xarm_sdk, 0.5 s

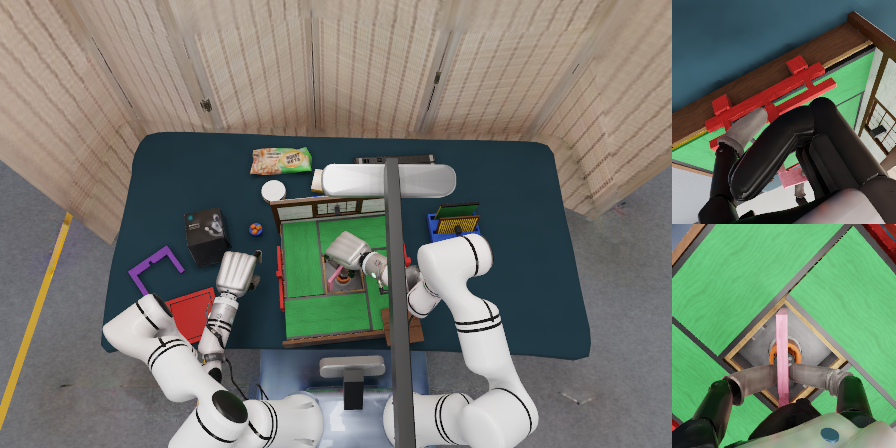R 360 10 140, -11 7 -99, 66 75 -2, 7, tips 14 97 111, 5 110 147, -8 77 94, -25 82 77, -43 75 77. L 365 228 141, 24 -56 -79, 90 -18 39, 31, tips 20 94 119, 44 121 142, 34 76 79, 51 74 70, 61 80 51. Camera 15 45 1238, 40 -2 -92, -3 -100 1
right.set_servo_cartesian([360.3, 10.0, 139.8, -179.0, -7.5, 138.9])
right.set_gripper_position(57)
right.move_thumb(14.4, 97.2, 111.0)
right.move_index(4.5, 110.4, 146.5)
right.move_middle(-8.0, 77.4, 94.1)
right.move_ring(-24.7, 81.5, 77.5)
right.move_little(-43.2, 75.5, 77.2)
left.set_servo_cartesian([365.0, 227.7, 140.7, 153.6, 27.7, 65.8])
left.set_gripper_position(266)
left.move_thumb(19.6, 93.9, 118.9)
left.move_index(44.4, 120.8, 142.3)
left.move_middle(34.4, 75.6, 78.9)
left.move_ring(51.0, 74.4, 69.8)
left.move_little(60.8, 80.4, 51.0)

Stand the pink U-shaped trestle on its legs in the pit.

right.set_servo_cartesian([359.3, 9.9, 112.0, -179.0, -7.6, 138.7])
right.set_gripper_position(0)
right.move_index(4.5, 110.1, 146.4)
right.move_little(-43.1, 75.5, 77.1)
left.set_gripper_position(324)
left.move_thumb(19.3, 94.2, 118.2)
left.move_middle(34.3, 75.6, 78.8)
